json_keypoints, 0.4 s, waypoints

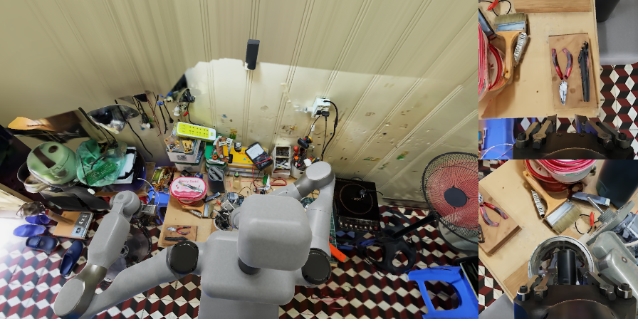R 231 118 136, 18 29 -94, 77 -64 -5, 28. L 187 448 153, -1 -17 -99, -100 3 0, 26. Camera -97 41 1416, 47 2 -88, 9 -100 2
{"right": {"points": [209.2, 83.5, 249.2, 212.5, 133.4, 137.5, 249.2, 103.1, 135.2]}, "left": {"points": [187.6, 468.2, 271.4, 163.6, 448.3, 153.2, 210.1, 447.1, 153.1]}}

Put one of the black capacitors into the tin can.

{"right": {"points": [209.3, 84.0, 244.3, 223.3, 125.0, 132.0, 238.6, 112.3, 131.0]}, "left": {"points": [187.7, 468.1, 271.4, 163.4, 448.2, 153.2, 210.6, 447.0, 153.2]}}
